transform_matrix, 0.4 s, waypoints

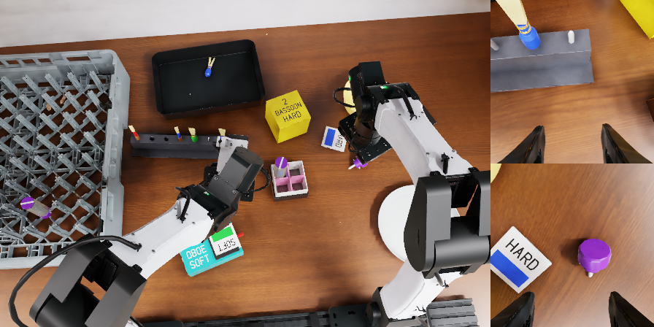R 361 -260 82, 10 -12 -99, -90 -43 -4, 49. L 333 23 73, 62 -12 -77, -19 -98 0, 37. Camera 21 11 915, 36 -2 -93, -8 -100 -1
right matrix: 0.423 -0.900 0.102 0.361 -0.894 -0.433 -0.116 -0.260 0.149 -0.042 -0.988 0.082; gripper: 0.049
left matrix: 0.758 -0.190 0.624 0.333 -0.148 -0.982 -0.119 0.023 0.635 -0.002 -0.773 0.073; gripper: 0.037

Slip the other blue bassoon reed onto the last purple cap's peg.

right matrix: 0.378 -0.912 0.159 0.347 -0.861 -0.409 -0.302 -0.255 0.341 -0.023 -0.940 0.084; gripper: 0.048
left matrix: 0.595 -0.193 0.780 0.346 -0.144 -0.981 -0.133 0.058 0.791 -0.033 -0.611 0.072
